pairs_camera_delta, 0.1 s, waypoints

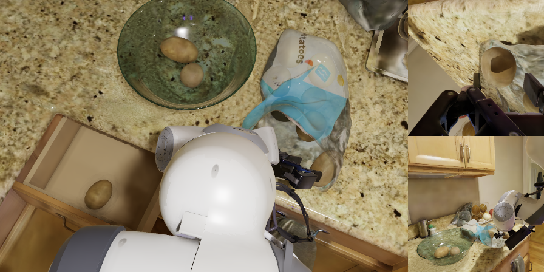R 202 65 1003, 77 14 62, -51 -44 74, 57. Camera 1010, 0 -39 -92

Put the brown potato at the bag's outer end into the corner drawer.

position x=+21 y=+6 z=+20 rotation rx=-0.3 ry=+0.2 rz=+0.1 grip=-1
